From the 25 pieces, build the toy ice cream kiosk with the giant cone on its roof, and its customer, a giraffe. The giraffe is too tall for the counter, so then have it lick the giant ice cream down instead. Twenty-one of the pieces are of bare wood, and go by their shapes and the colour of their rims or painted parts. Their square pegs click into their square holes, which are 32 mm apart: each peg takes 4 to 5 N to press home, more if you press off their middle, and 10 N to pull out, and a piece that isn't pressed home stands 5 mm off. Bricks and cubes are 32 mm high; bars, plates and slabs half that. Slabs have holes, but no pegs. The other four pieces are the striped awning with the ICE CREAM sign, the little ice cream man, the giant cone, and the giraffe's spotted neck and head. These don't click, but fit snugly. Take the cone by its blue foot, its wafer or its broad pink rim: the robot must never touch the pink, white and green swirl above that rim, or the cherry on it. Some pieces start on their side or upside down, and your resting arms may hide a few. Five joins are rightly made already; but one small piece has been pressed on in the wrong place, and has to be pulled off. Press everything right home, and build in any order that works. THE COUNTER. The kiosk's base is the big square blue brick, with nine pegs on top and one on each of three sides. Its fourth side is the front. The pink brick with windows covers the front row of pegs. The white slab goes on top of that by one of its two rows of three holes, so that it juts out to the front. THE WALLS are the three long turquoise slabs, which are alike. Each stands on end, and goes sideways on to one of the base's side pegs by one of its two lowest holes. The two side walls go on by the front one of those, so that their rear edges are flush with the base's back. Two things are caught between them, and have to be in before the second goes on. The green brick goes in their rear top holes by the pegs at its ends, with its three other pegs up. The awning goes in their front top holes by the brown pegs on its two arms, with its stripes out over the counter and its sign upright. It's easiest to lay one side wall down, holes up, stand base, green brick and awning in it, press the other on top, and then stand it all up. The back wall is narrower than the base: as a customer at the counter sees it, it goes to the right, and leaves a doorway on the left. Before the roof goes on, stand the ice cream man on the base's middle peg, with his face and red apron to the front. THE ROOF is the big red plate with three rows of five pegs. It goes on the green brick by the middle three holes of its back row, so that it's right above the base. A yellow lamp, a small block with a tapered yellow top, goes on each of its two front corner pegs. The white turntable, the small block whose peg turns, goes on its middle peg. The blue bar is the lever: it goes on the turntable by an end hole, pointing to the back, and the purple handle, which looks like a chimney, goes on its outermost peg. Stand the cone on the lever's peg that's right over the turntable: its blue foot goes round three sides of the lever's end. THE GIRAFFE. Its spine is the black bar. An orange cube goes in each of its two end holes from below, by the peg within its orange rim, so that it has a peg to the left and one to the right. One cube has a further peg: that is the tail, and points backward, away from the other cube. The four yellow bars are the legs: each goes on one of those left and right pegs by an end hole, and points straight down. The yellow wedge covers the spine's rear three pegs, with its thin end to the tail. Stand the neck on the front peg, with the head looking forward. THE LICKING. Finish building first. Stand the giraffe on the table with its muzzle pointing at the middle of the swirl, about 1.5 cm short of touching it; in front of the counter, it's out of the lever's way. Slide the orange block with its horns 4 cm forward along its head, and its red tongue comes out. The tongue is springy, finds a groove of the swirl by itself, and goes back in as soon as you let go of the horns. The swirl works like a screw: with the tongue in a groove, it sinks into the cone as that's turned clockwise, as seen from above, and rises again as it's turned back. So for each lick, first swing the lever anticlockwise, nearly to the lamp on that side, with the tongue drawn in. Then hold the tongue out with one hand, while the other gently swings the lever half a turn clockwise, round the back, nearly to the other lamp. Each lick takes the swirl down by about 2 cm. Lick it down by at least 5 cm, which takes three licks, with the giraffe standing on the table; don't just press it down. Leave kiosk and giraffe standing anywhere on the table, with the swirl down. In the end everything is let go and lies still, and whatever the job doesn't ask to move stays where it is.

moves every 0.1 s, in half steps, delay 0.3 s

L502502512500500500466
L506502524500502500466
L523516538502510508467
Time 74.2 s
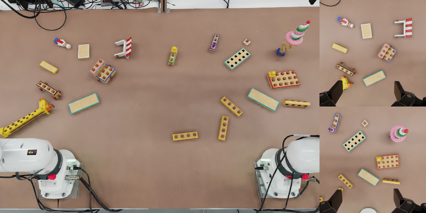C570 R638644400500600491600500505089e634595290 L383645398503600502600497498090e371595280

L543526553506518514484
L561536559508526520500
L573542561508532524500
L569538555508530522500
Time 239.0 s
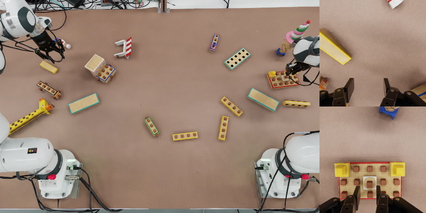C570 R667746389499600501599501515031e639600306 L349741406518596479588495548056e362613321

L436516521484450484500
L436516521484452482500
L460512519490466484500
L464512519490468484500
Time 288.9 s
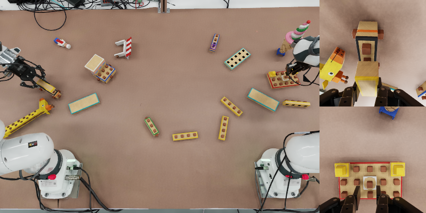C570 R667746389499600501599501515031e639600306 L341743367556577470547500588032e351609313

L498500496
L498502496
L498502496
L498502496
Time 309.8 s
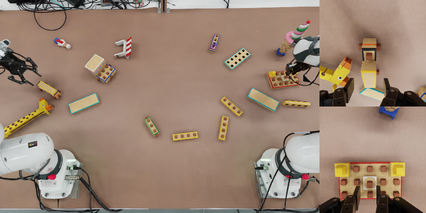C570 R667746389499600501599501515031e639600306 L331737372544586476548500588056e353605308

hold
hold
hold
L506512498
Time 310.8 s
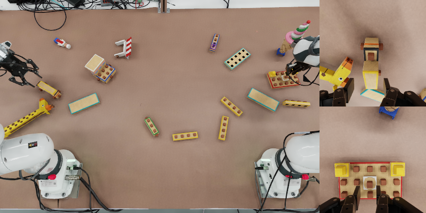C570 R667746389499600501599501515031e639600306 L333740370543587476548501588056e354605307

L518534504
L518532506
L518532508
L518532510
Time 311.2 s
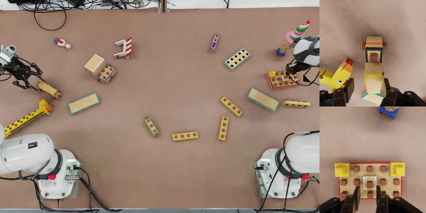C570 R667746389499600501599501515031e639600306 L335743367542587475548502588056e354605307

L518532512500500494500
L518532512502500494500
L516530514502498494500
L514526516502498494500
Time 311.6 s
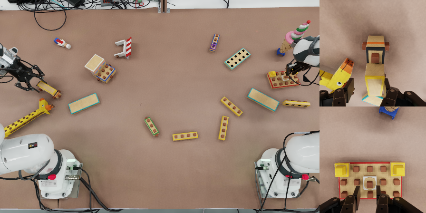C570 R667746389499600501599501515031e639600306 L336746366541588475548503587056e355605308

L512522516502498492500
L512518518502498492500
L512518518502498492500
L512518518502498492500
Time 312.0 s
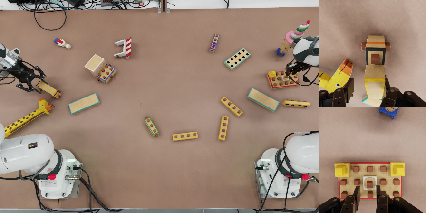C570 R667746389499600501599501515031e639600306 L336747365541588474549503587056e355606309

L512518518502498492500
L512518518502498492500
L506516516502500494500
L500512514
L494506512
L494500508502500498490
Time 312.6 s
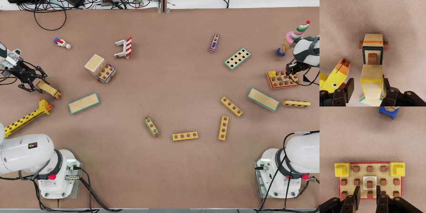C570 R667746389499600501599501515031e639600306 L339749366543587475548502588056e354606310

L494496508502500498490
L494496506502500498491
L494496506
L494496506
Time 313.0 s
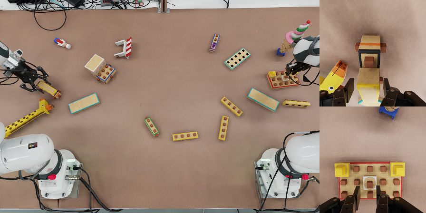C570 R667746389499600501599501515031e639600306 L339750367543587475548502588046e354607311

L494496506
L496496504
L498498502
hold
hold
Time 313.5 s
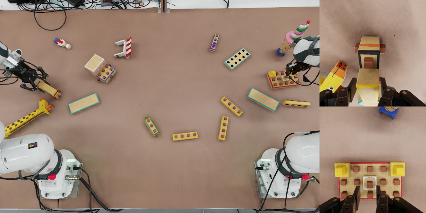C570 R667746389499600501599501515031e639600306 L338750368543587476548501588046e354607311

L502498500500502498460
L502498500500502498460
L502498500500500498460
L502498500498500498469
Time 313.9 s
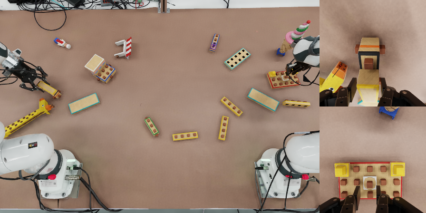C570 R667746389499600501599501515031e639600306 L338749368543587476548501588045e354607311

L502498498498500500469
L502498498498500500469
R504494512
R508488522
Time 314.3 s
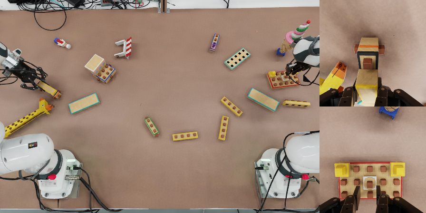C570 R667746389499600501599501515031e639600306 L338749368543587476548500588032e354607311

R528478520498496500521
R544470513496494498521
R558468501488480496520
R566468491480466492507
R568468481476458490500
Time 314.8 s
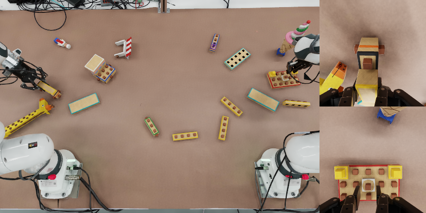C570 R669743392499600502599501515044e640600306 L338749368543587476548500588032e354607311

R570470475476454488500
R568474471476452486500
R567478467474452486500
R559480465474452486500
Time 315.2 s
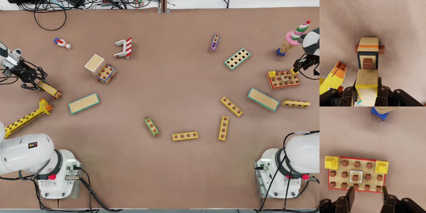C570 R678738390505600492595497531052e641600305 L338749368544587476548500588032e354607311

R553480465474452486500
R543484467476452486500
R535488467476452484500
R521492466476452484500
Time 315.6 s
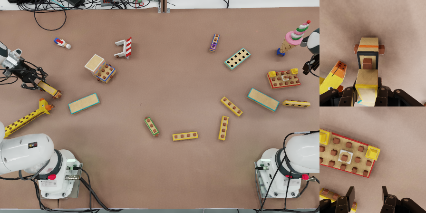C570 R687735385517597483585495552052e641600305 L338749368544586476548501588032e354607311

R505496464476452484500
R479504462478450484500
R463508459478450482500
R443512457480450482500
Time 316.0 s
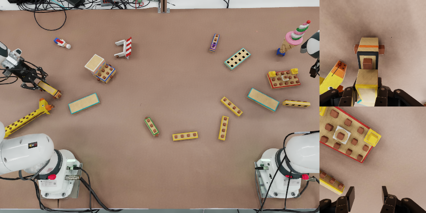C570 R692734382531592478571493571052e641600305 L338749368544587476548501588032e354607311

R431512455482454480500
R419514451484456480500
R415514445486456480500
R437506453490468486500
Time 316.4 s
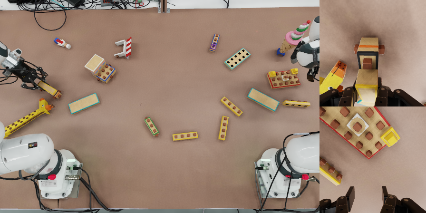C570 R687737378546586478550496586052e638600305 L338749368544587476548501588032e354607311

R439506451492470484500
R439506449492468482500
R449504455492472484500
R441508447492470484500
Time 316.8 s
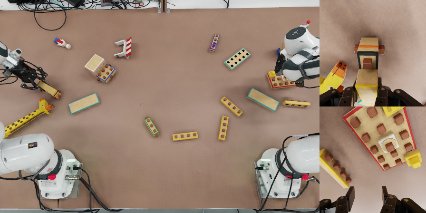C570 R676741373558580482532498595052e634600304 L338749368544587475548501588032e354607311

R445508447492468482500
R455506451494472484500
R461506449496482490500
R469504453498490494500
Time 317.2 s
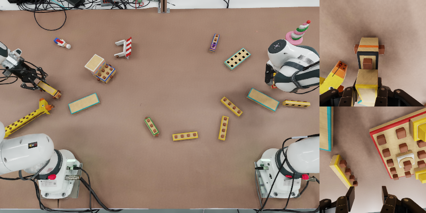C570 R667745368566574489517499599052e631599304 L338749368543587475548501588032e354607311

R475502458500496496500
R479500464
R486496472
R494496472
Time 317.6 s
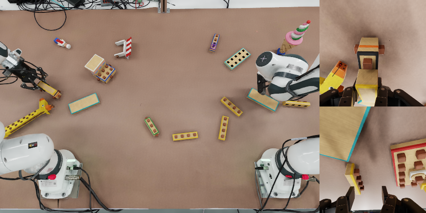C570 R661748362569572492511501599052e629599304 L338749368543587475548501588032e354607311

R498496472
R500496470
R501498468
R500496474
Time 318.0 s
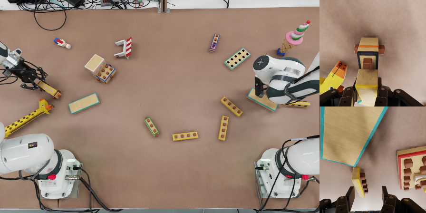C570 R659749360570571492511501599052e628599303 L338749368543587475548501588032e354607311

R500496474
R498496476
R498494480
R496494484
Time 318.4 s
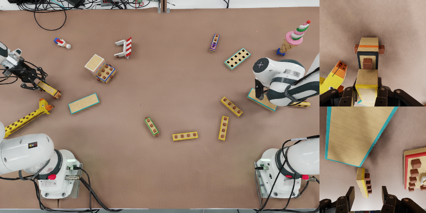C570 R660750357570571491511501599052e628599303 L338749368543587475548501588032e354607311

R496492488
R496492488
R496492488
R494492488
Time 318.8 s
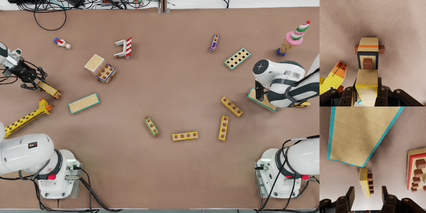C570 R660750356571570491511501599052e628599303 L338749368543587475548501588032e354607311

R494492488
R494492490
R494492490
R494492490
R494492490
R494492490
R496492490
R498492492
R500494496
R500496498
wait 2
